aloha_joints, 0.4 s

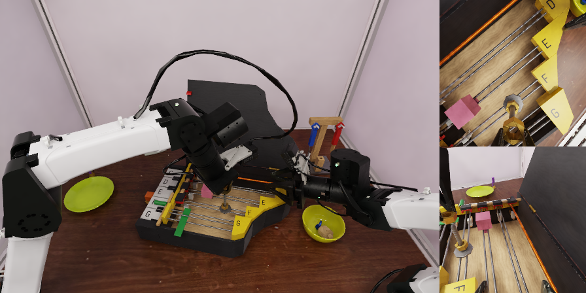R joints 30 69 25 27 -30 -8, 265 -151 170, 46 85 -26, 88 -48 -1, 45. L joints -63 119 121 -70 -3 -8, 227 -22 189, 21 -30 -93, -81 -58 1, 17. Camera -163 -8 630, 78 -1 -62, -2 -100 -1
[-1.106, 2.072, 2.110, -1.226, -0.059, -0.143, 0.18, 0.526, 1.213, 0.442, 0.475, -0.530, -0.144, 0.48]

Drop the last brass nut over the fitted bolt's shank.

[-1.101, 2.063, 2.084, -1.215, -0.059, -0.138, 0.00, 0.526, 1.213, 0.442, 0.474, -0.530, -0.144, 0.48]
